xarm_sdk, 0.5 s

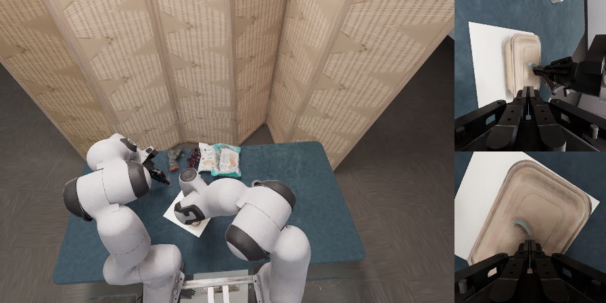R 314 123 80, 0 0 -100, 4 -100 0, 1. L 394 272 172, -36 -71 -61, -27 -55 79, 1. Camera -128 -32 1223, 57 1 -82, 2 -100 1
right.set_servo_cartesian([313.6, 123.5, 80.2, 179.8, 0.1, 2.4])
right.set_gripper_position(14)
left.set_servo_cartesian([393.5, 271.7, 171.5, 127.6, 0.5, -26.4])
left.set_gripper_position(13)

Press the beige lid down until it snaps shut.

right.set_servo_cartesian([315.1, 123.3, 78.7, 179.9, -0.1, 2.7])
right.set_gripper_position(365)
left.set_servo_cartesian([393.8, 272.0, 171.3, 127.6, 0.5, -26.4])
left.set_gripper_position(0)
